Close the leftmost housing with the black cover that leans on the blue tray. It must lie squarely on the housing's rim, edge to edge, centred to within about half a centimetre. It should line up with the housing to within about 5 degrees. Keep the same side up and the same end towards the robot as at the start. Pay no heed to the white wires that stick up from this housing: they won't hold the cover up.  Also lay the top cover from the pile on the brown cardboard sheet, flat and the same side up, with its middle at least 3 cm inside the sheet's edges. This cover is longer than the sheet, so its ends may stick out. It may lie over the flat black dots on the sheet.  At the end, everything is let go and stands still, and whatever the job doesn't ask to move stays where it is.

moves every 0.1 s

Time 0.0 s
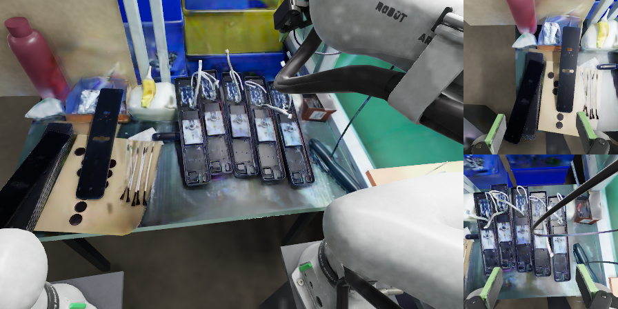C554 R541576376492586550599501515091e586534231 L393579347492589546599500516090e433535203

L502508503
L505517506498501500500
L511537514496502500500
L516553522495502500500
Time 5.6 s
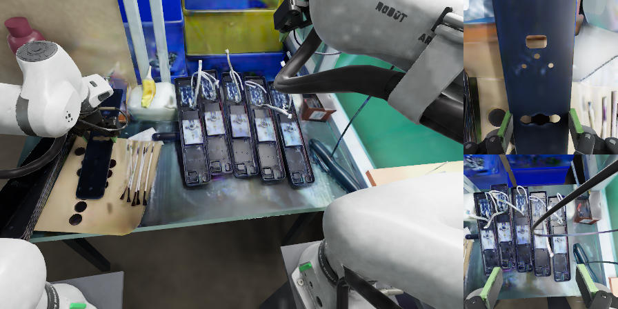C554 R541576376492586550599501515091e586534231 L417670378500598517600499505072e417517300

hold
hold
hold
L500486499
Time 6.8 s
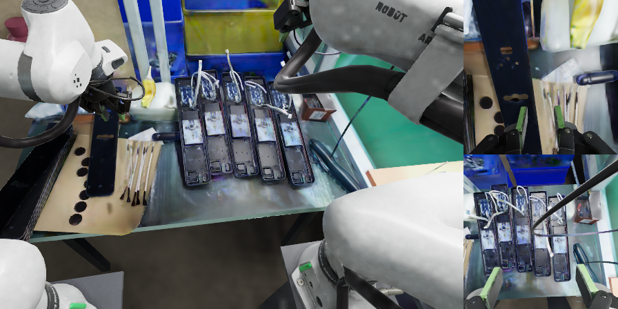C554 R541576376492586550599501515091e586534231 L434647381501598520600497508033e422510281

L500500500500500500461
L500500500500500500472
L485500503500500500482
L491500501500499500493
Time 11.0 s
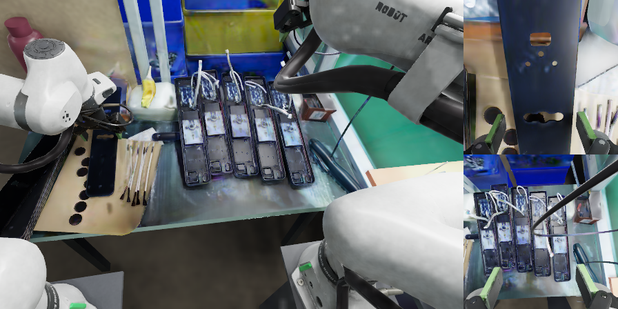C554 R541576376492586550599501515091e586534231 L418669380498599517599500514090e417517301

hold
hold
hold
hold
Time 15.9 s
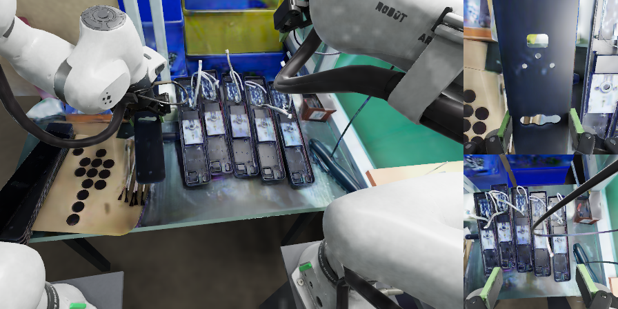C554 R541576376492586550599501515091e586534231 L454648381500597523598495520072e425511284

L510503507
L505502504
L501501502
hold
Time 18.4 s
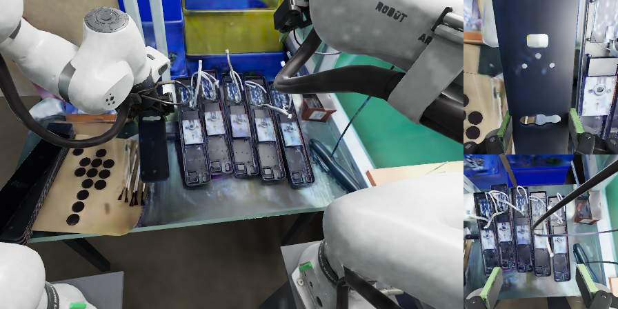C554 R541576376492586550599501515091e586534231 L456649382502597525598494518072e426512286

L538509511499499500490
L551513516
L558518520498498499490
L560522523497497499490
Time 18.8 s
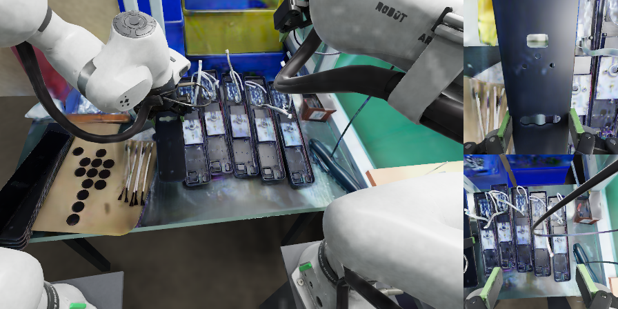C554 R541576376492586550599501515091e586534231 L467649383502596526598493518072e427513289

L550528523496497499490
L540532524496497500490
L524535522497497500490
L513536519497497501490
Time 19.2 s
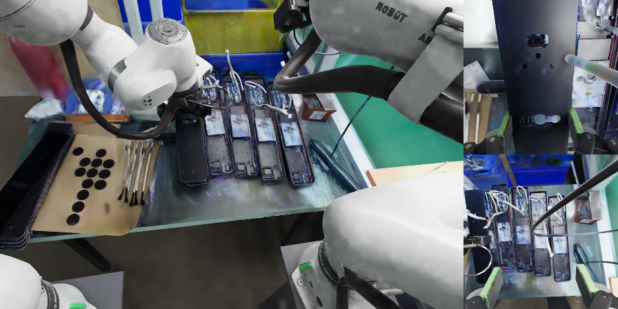C554 R541576376492586550599501515091e586534231 L480656387503597525598493518072e431517299

L506531516498498501490
L504526514
L505518512
L506512510
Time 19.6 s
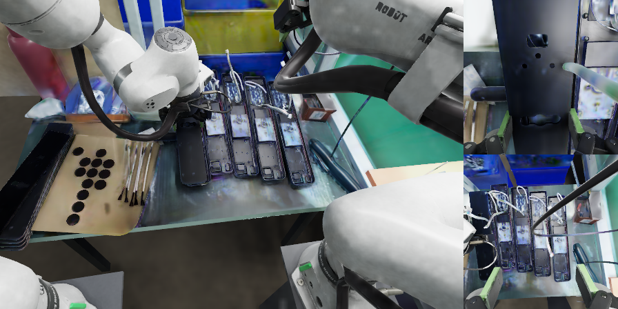C554 R541576376492586550599501515091e586534231 L480661389501597523598494519072e432521304

L507509509
L507508508
L506508507
L506508507
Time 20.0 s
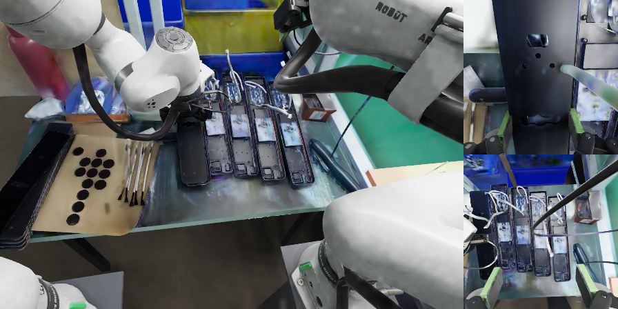C554 R541576376492586550599501515091e586534231 L480661389501597523598494519072e433521305

L505508506
L504506505
L502504503
L501501502
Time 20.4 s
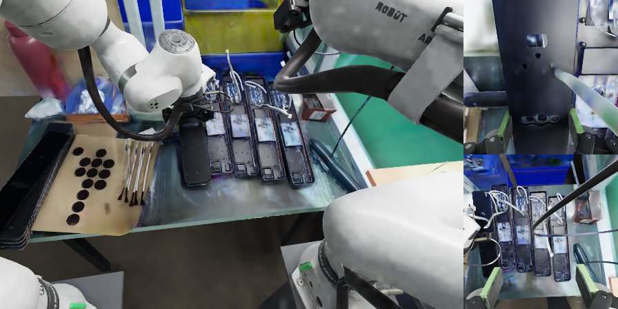C554 R541576376492586550599501515091e586534231 L482664391502597523598494520072e433523307

hold
L499498499
L499498499
L499498498
L499498498
L499498498
L499498498
L499498498
L499498498
L499499497
L499499497
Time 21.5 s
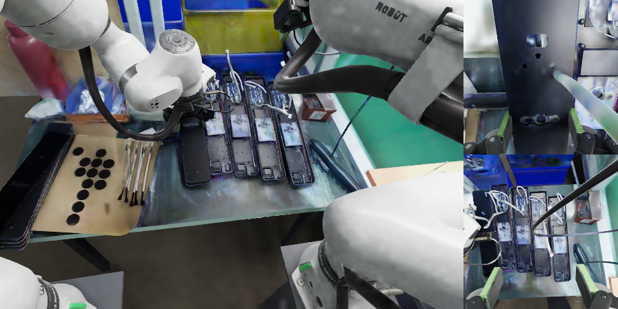C554 R541576376492586550599501515091e586534231 L482664391502597523598493520072e433523308

L499499497500500500518
L499499497500500500518
L499500497500499500518
L499500497500499500512
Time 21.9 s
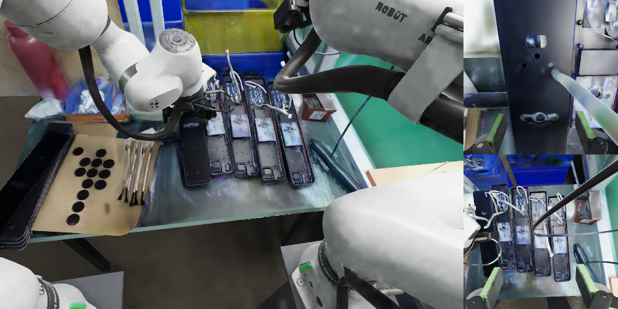C554 R541576376492586550599501515091e586534231 L482663391502597524598493520089e433523307

L499502497
L499503497
L499503499
L499503500
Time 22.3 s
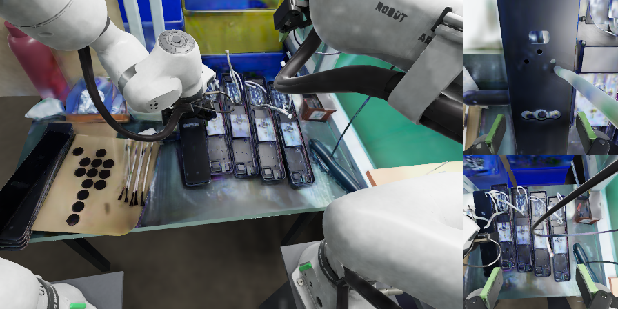C554 R541576376492586550599501515091e586534231 L482663390501597523598494521090e434522307

L500502501
hold
L501501501
L502501501
L501501501
L501501501
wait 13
L501487498
L500475494
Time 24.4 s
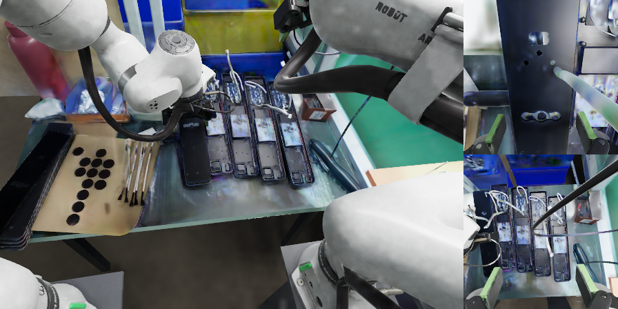C554 R541576376492586550599501515091e586534231 L482663391502597524598493521090e433522306

L488460484499502500500
L472448474497504501500
L444457462496507503500
L421471453495509505500
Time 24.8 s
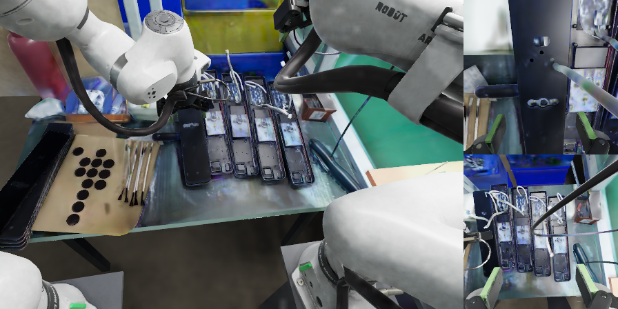C554 R541576376492586550599501515091e586534231 L477653389505597522598491518090e430517298

L408487446494511505500
L405498443493511505500
L408501443493512504500
L411501445494512504500
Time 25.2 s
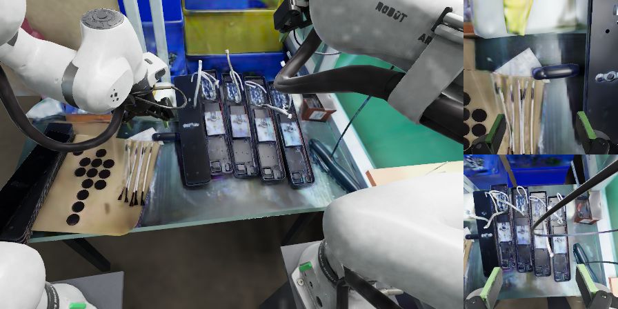C554 R541576376492586550599501515091e586534231 L451653377504599515599495509090e425512286

L413500447494512504500
L414499448494512503500
L415499448494512503500
L417500448493512502500
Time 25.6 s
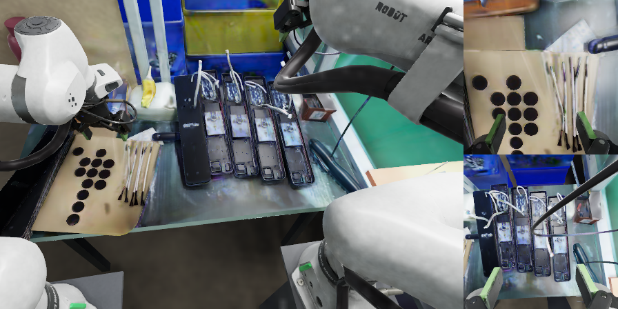C554 R541576376492586550599501515091e586534231 L425655366502599510600499499090e422509278

L419500448493512502500
L421500449493512501500
L423503450493512501500
L425507450493512501500
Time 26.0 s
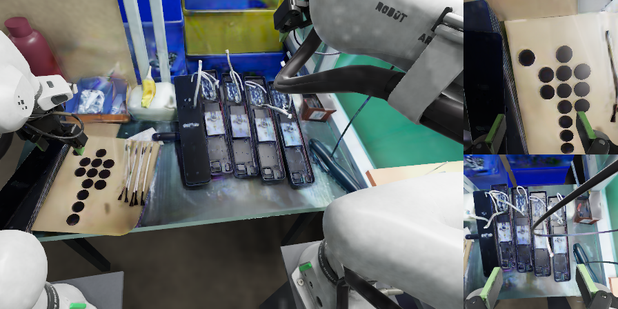C554 R541576376492586550599501515091e586534231 L400656355500600505600500490090e418509274

L431513453494510501500
L436518456495508500500
L448523462496506499500
L457526469497505499500
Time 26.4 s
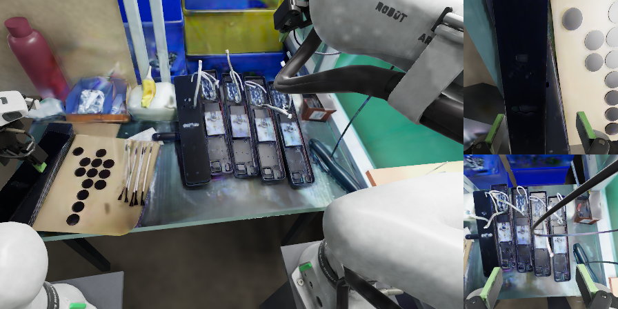C554 R541576376492586550599501515091e586534231 L379661344500600502599501485090e413509275

L470523477498504500500
L479520483498504500500
L489513489499504499500
L494507493499503499500
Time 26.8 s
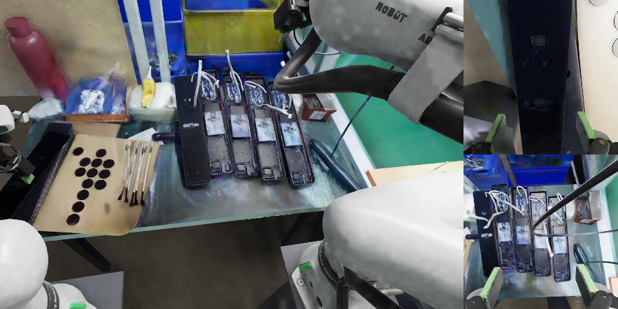C554 R541576376492586550599501515091e586534231 L373666340499600500599501484090e409510280

L498503496
L500501497
L500500497
L501500496
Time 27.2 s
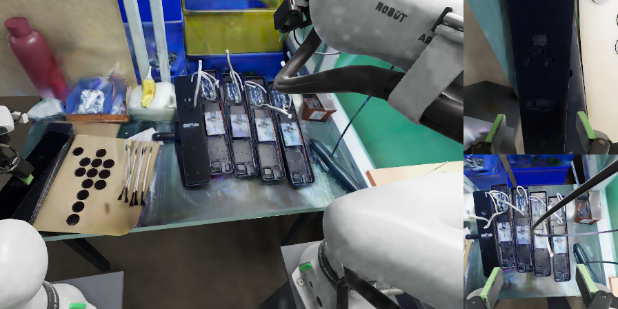C554 R541576376492586550599501515091e586534231 L372666340499600500599501483090e409511281

L501500496
L501500496
L502500497
L502500497
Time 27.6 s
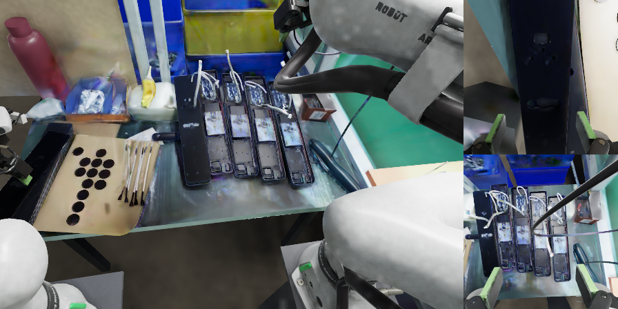C554 R541576376492586550599501515091e586534231 L372666340500600501598500482090e409511281

L503500497
L503500497
L502500498
L502500498
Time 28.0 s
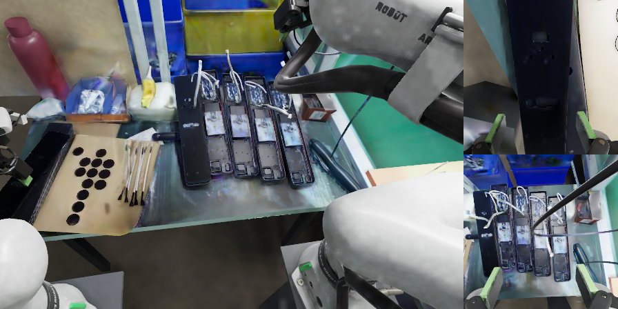C554 R541576376492586550599501515091e586534231 L372666339500600500598500482090e409511281

hold
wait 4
L500509501
L500520500
L500525500
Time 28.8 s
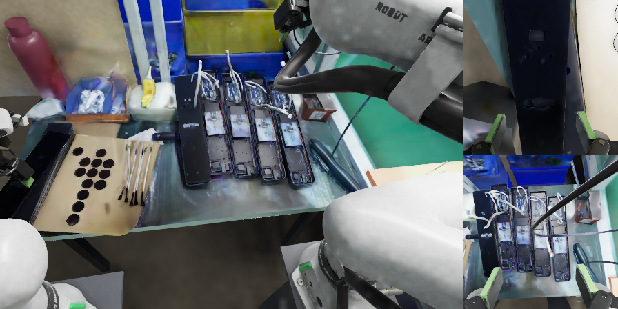C554 R541576376492586550599501515091e586534231 L373668339501600499598499483090e408511282

L498527501
L497521502
L495514504
L494508506
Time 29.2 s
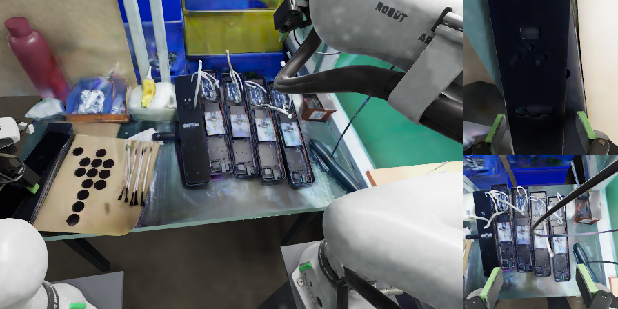C554 R541576376492586550599501515091e586534231 L374673337502600498598498483090e407513287

L493504507
L493503508
L493503507
L495503506
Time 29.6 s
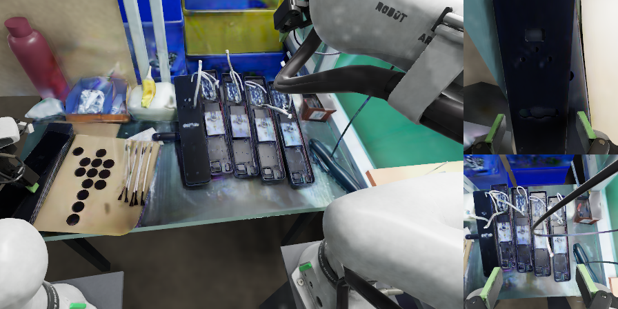C554 R541576376492586550599501515091e586534231 L373673338501600500598499482090e406513288

L497503504
L498503502
hold
hold
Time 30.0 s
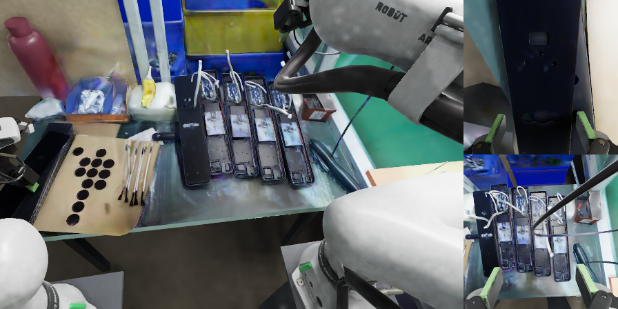C554 R541576376492586550599501515091e586534231 L372674339500600500598500482090e406514290

hold
hold
hold
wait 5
L501498500500500500465
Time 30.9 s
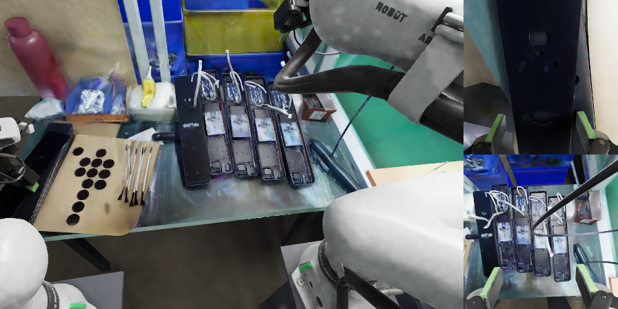C554 R541576376492586550599501515091e586534231 L372675339500600500598500482089e406514290

L501498500500500500465
L501498500500500500467
L501497500500500500478
L499495497500500501483
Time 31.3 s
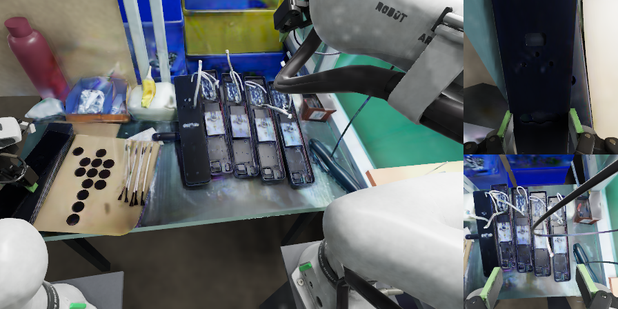C554 R541576376492586550599501515091e586534231 L373674339500600500598499482072e406514290

L499495498500500501483
L499495498500500501483
L499495498
L499495498
L499495498
L500495498
L502496498
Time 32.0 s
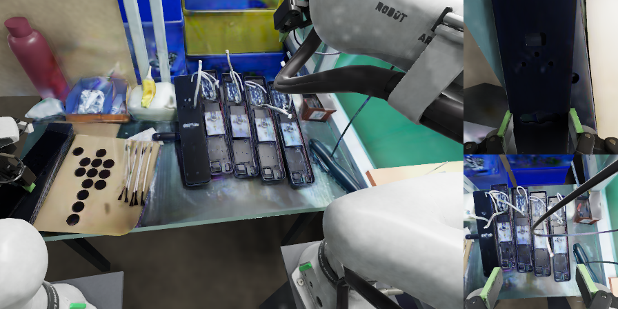C554 R541576376492586550599501515091e586534231 L372673339499600500598501481072e406514289

L504497498
L504499498
L503500498
hold
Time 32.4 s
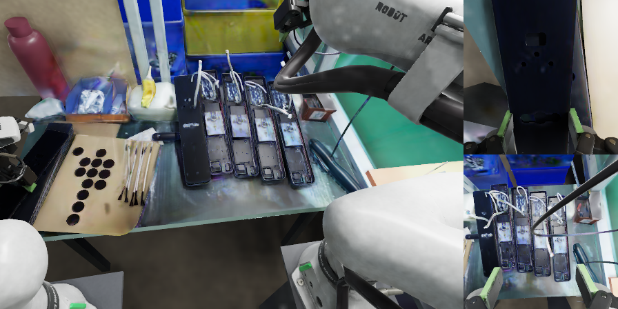C554 R541576376492586550599501515091e586534231 L373673339499600500598501482072e407513288

hold
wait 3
L500487501
L501473501
L520468506500497500490
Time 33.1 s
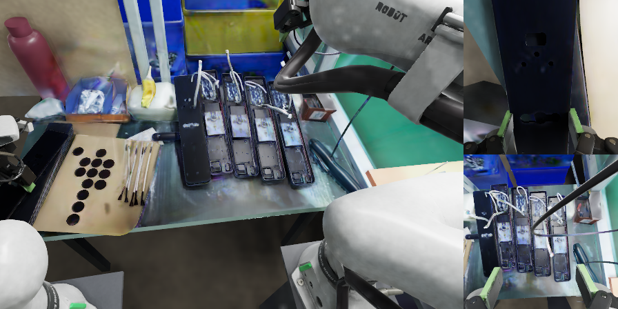C554 R541576376492586550599501515091e586534231 L373670338500600499598500482072e408512285

L538467511500495500490
L559478514500493500490
L573490515500492500490
L578499514499491500490
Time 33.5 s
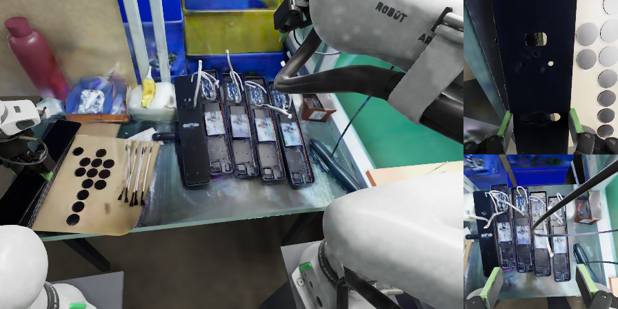C554 R541576376492586550599501515091e586534231 L389664343500600498599500489072e414509277

L578505514499491500490
L566513512499492500490
L555520512499493499490
L533529509500495499490
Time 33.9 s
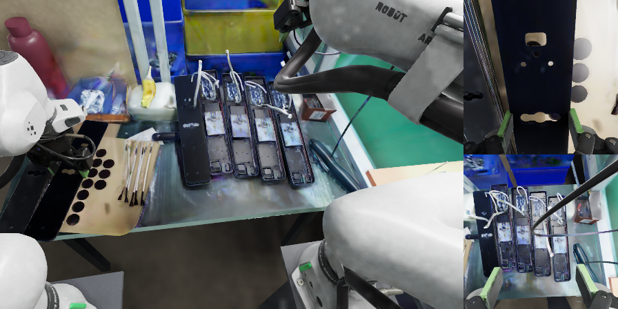C554 R541576376492586550599501515091e586534231 L409666345499600497600501495072e418510279

L517536508500496499490
L507535508501497499490
L503530509
L502521511
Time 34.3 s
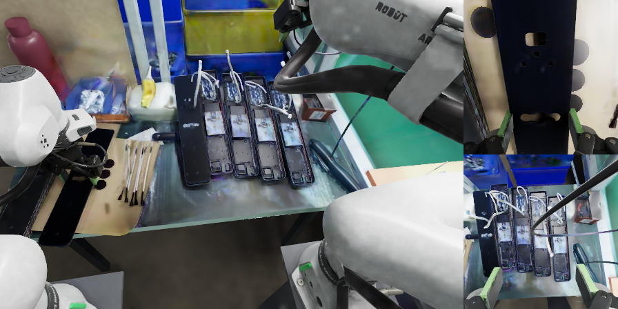C554 R541576376492586550599501515091e586534231 L412673344499600496600500498072e417512287

L501514512
L500509512
L500507511
L500507511
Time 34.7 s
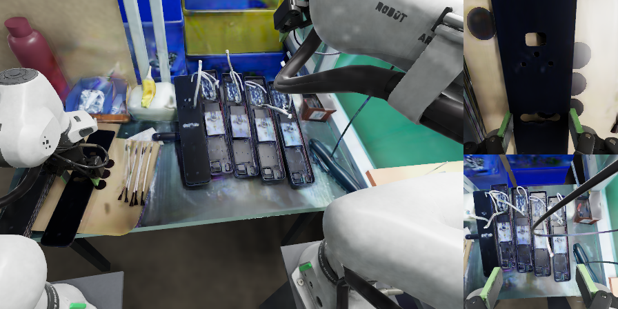C554 R541576376492586550599501515091e586534231 L412674345500600496600500498072e417513290

L500507510
L500507509
L500506506
L500504503
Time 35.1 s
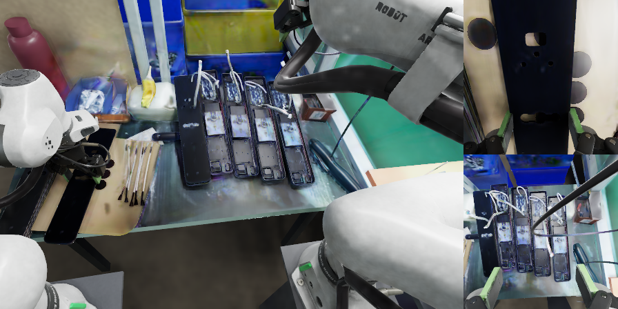C554 R541576376492586550599501515091e586534231 L412676347500600497600500498072e416514292

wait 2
L500498499
L500497499
L500497499
L500497499
L500497499
L500497499
L500497499
L500497499
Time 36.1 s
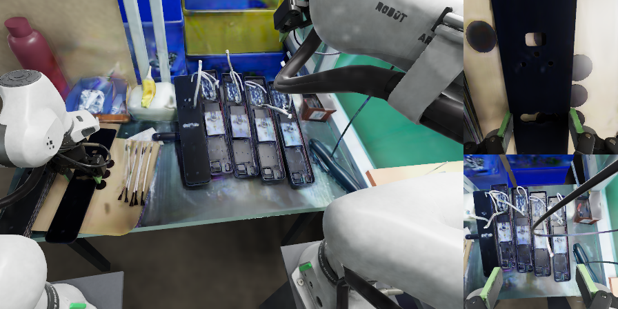C554 R541576376492586550599501515091e586534231 L412676347500600497600500498072e416514293

L500498499
L500498498
L500499497
L501500497
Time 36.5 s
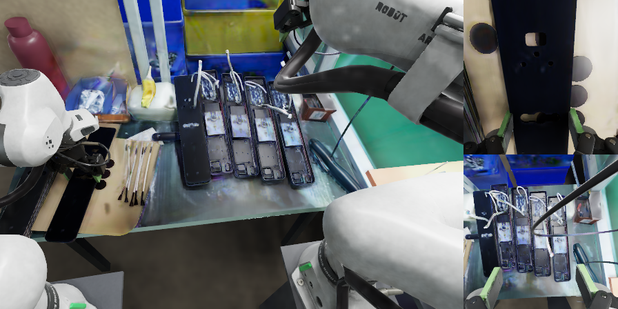C554 R541576376492586550599501515091e586534231 L411676348500600498600500498072e416514293

L501500497
L501500497
hold
hold
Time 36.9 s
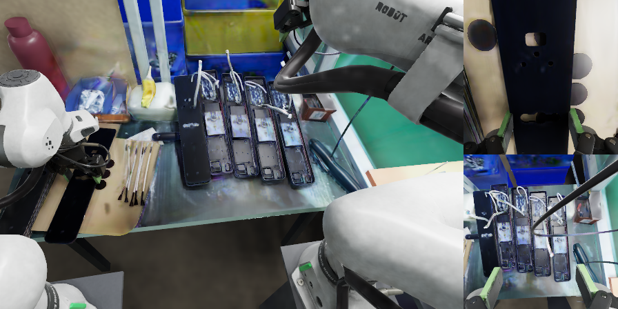C554 R541576376492586550599501515091e586534231 L412676347500600497600500498072e416514293

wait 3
L500503500
L500506500
L500506500499500499518
L500506500499500499518
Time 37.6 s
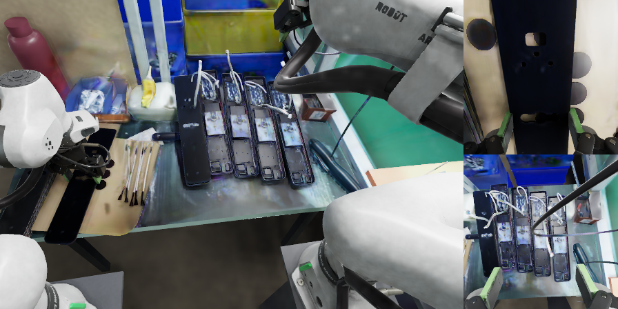C554 R541576376492586550599501515091e586534231 L412676347500600497600500498076e416514293

L500506501499500499518
L500506501499500500510
L500506501
L500506501
L500506501
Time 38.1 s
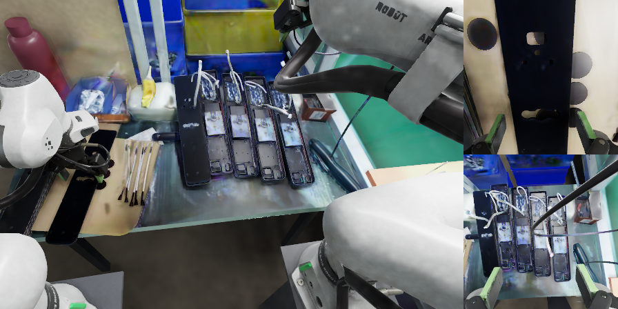C554 R541576376492586550599501515091e586534231 L412676347500600497600500498090e416514293

L500506501
L500505502
L500503503
L500502503
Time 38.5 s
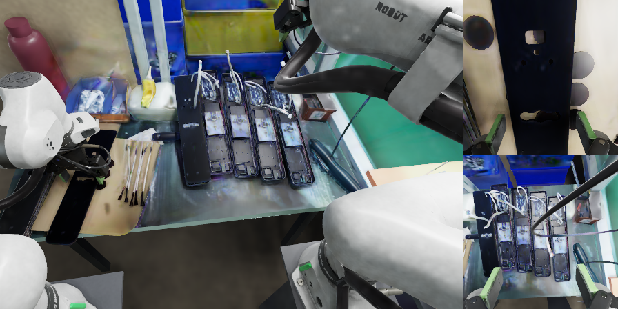C554 R541576376492586550599501515091e586534231 L412677346500600496600500498090e416514294

L500488503
L500476501
L500456500
L500439498
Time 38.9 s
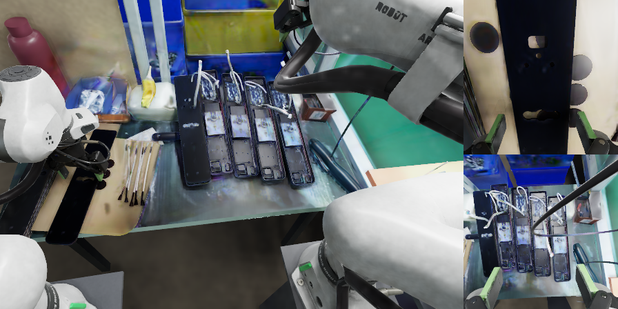C554 R541576376492586550599501515091e586534231 L411673348500600495600500499090e417513290

L501434497
L502435495
L503449493
L504463490
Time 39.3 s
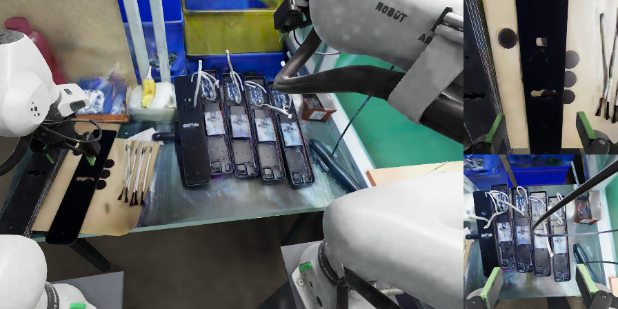C554 R541576376492586550599501515091e586534231 L410658350499600496600501499090e419509273

L505478489
L505488488
L505494489
L505496489
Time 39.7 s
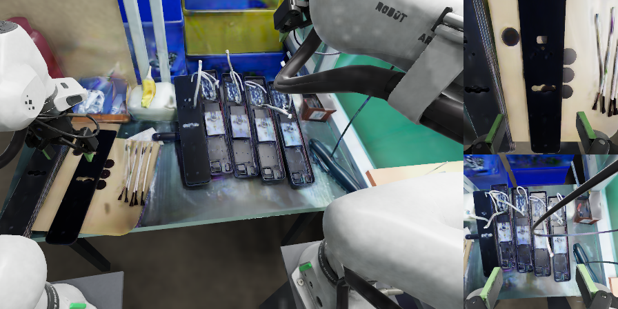C554 R541576376492586550599501515091e586534231 L410654350498600496600501499090e420508268

L505496490
L505496491
L503496492
L501496494
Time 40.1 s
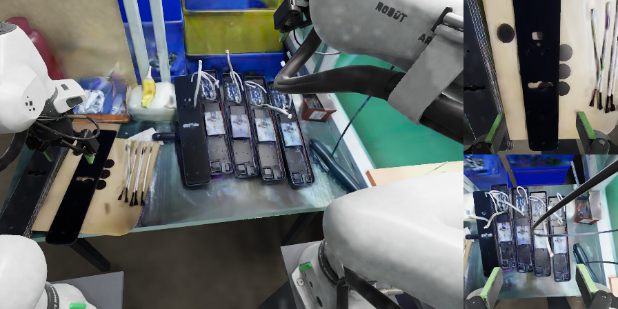C554 R541576376492586550599501515091e586534231 L412654348500600496600500498090e421508266

L499497496
L498498499
hold
L498501501
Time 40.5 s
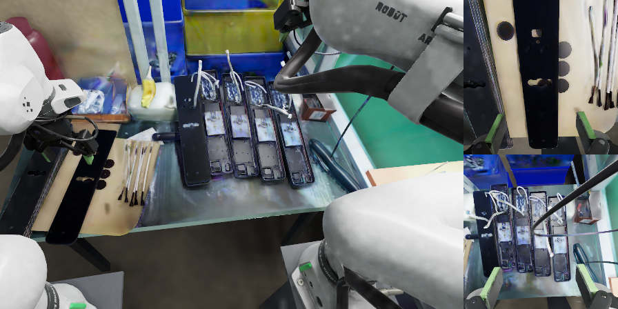C554 R541576376492586550599501515091e586534231 L412653347500600497600500498090e421508264

L499502501
L500502501
L500502501
L500502501
L500502501
L500502501
L500502501
L500502501
L500501502
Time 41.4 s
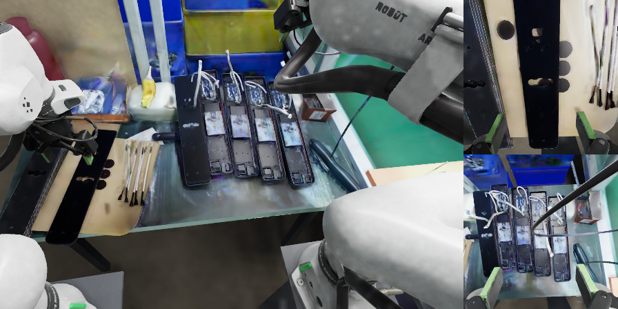C554 R541576376492586550599501515091e586534231 L412653347500600496600500498090e421508264

L500501502
L500500503
L500499503
L500499503
L500499503
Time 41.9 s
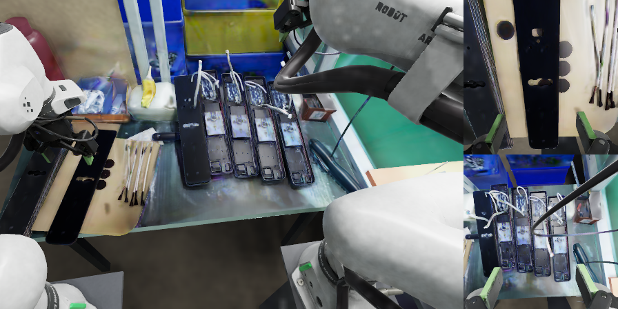C554 R541576376492586550599501515091e586534231 L412653347500600496600500498090e421508265

hold
hold
hold
hold
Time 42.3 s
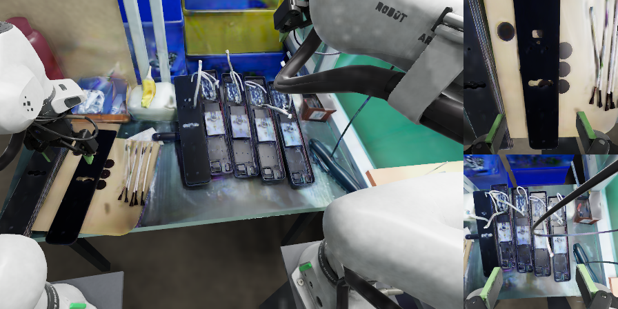C554 R541576376492586550599501515091e586534231 L412653347500600497600500498090e421508265

done
